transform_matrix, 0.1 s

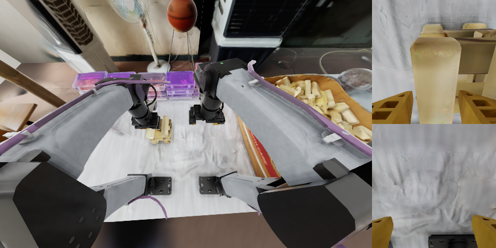R 248 -80 148, -1 1 -100, 0 -100 -1, 79. L 245 160 110, 0 1 -100, -1 -100 -1, 42. Camera 54 1 554, 42 -1 -91, -1 -100 0
right matrix: 1.000 0.004 -0.008 0.248 0.004 -1.000 0.007 -0.080 -0.008 -0.007 -1.000 0.148; gripper: 0.079
left matrix: 1.000 -0.010 0.005 0.245 -0.010 -1.000 0.008 0.160 0.005 -0.008 -1.000 0.110; gripper: 0.042

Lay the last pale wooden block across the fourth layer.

right matrix: 1.000 0.004 -0.008 0.248 0.005 -1.000 0.007 -0.080 -0.008 -0.007 -1.000 0.148
left matrix: 1.000 -0.002 0.004 0.245 -0.002 -1.000 0.008 0.160 0.004 -0.008 -1.000 0.112; gripper: 0.047
